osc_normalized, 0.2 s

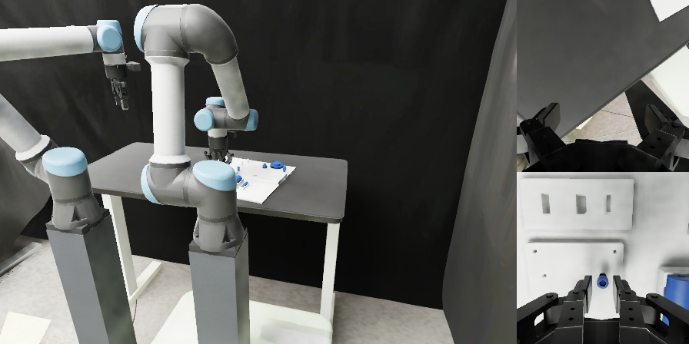R 424 -99 49, 0 0 -100, -19 -98 0, 22. L 330 253 326, 2 1 -100, -67 -74 -3, 85. Camera -807 -576 585, 90 22 -38, 24 -97 -1

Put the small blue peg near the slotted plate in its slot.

[0.007, -0.003, 0.017, 0.000, 0.000, 0.000, 0.48, 0.000, 0.000, 0.000, 0.000, 0.000, 0.000, -1.00]
